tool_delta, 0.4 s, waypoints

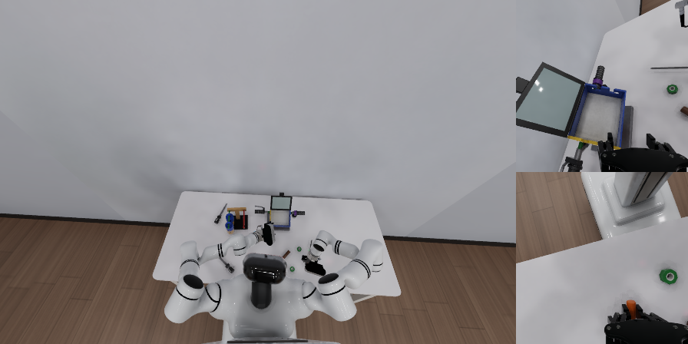R 288 1242 325, 0 100 -2, -95 0 33, 14. L 82 1123 481, 51 68 53, 14 54 -83, 56. Camera 1281, 0 78 63, 100 0 0

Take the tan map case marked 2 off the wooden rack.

R451474470509484453486 L437527447520495455502
